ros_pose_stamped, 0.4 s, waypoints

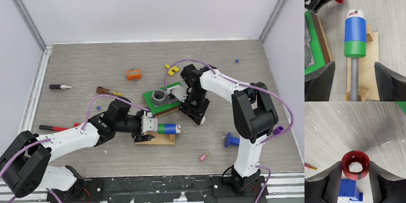R 274 -183 43, -9 7 -99, 87 -49 -11, 41. L 206 9 105, 12 -87 -47, -95 4 -30, 64. Camera -182 16 959, 51 -1 -86, -3 -100 -1
right_pose: {position: {x: 0.2739, y: -0.1833, z: 0.0433}, orientation: {x: -0.862, y: -0.503, z: 0.024, w: 0.053}}
right_gripper: {position: 0.0415}
left_pose: {position: {x: 0.2063, y: 0.0090, z: 0.1046}, orientation: {x: 0.538, y: -0.669, z: 0.440, w: 0.265}}
left_gripper: {position: 0.0641}

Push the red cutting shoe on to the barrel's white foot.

right_pose: {position: {x: 0.2682, y: -0.1842, z: 0.0409}, orientation: {x: -0.862, y: -0.502, z: 0.036, w: 0.059}}
right_gripper: {position: 0.0307}
left_pose: {position: {x: 0.2063, y: 0.0090, z: 0.1046}, orientation: {x: 0.537, y: -0.669, z: 0.440, w: 0.266}}
left_gripper: {position: 0.0643}
